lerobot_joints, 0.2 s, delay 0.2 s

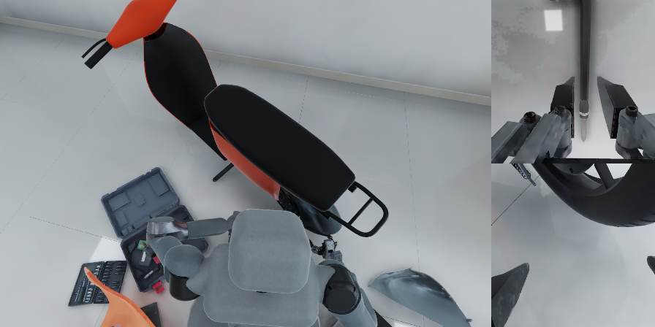R joints -104 57 30 91 24 6 -10, 306 -343 96, 79 19 -59, 24 -97 1, 101. L joints 27 -55 60 -90 66 -29 59, 283 106 28, 1 -1 -100, 20 98 -1, 20. Camera -94 38 1515, 52 3 -86, 6 -100 0
{"right_j1.pos": -103.6, "right_j2.pos": 56.5, "right_j3.pos": 30.4, "right_j4.pos": 91.1, "right_j5.pos": 24.1, "right_j6.pos": 6.3, "right_j7.pos": -10.1, "right_grip.pos": 100, "left_j1.pos": 26.9, "left_j2.pos": -54.7, "left_j3.pos": 59.6, "left_j4.pos": -90.5, "left_j5.pos": 66.0, "left_j6.pos": -28.7, "left_j7.pos": 58.9, "left_grip.pos": 20}

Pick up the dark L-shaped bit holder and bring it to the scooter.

{"right_j1.pos": -103.6, "right_j2.pos": 56.5, "right_j3.pos": 30.4, "right_j4.pos": 91.1, "right_j5.pos": 24.1, "right_j6.pos": 6.3, "right_j7.pos": -10.1, "right_grip.pos": 100, "left_j1.pos": 25.6, "left_j2.pos": -55.8, "left_j3.pos": 61.1, "left_j4.pos": -88.2, "left_j5.pos": 65.7, "left_j6.pos": -28.6, "left_j7.pos": 57.2, "left_grip.pos": 19}
